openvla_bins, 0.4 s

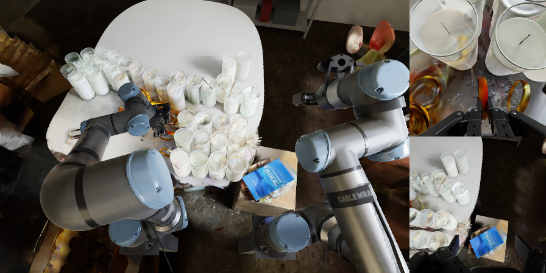R 346 -110 722, 2 -1 100, 100 3 -2, 88. L -189 -18 1049, 28 47 84, 5 87 -50, 12. Camera 1011, -2 -49 -87

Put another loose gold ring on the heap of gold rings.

128 128 128 128 128 128 255 128 127 125 128 128 128 0
